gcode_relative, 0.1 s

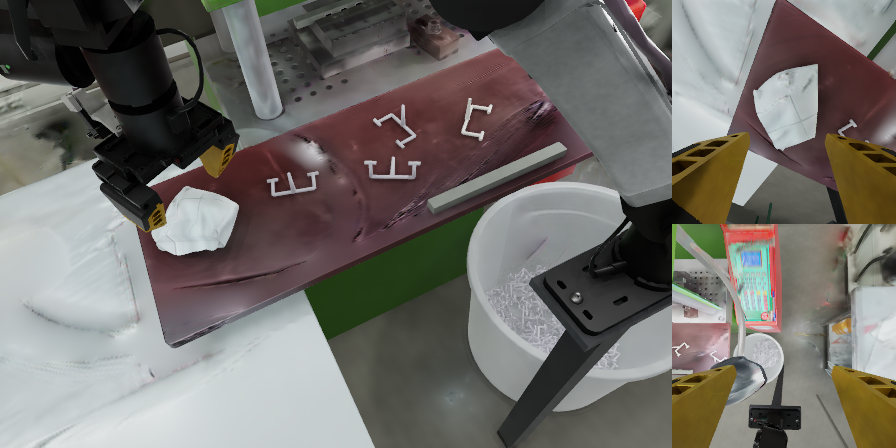R 272 -241 389, 49 2 -87, 1 -100 -1, 94. L 270 586 147, 6 9 -99, 49 -87 -5, 73. Camera -112 535 520, 57 -16 -81, -41 -90 -11

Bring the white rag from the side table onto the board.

T2 G91 G1 X-0.4 Y1.1 Z0.0 A0.3 B0.6 C-5.5 S74.6
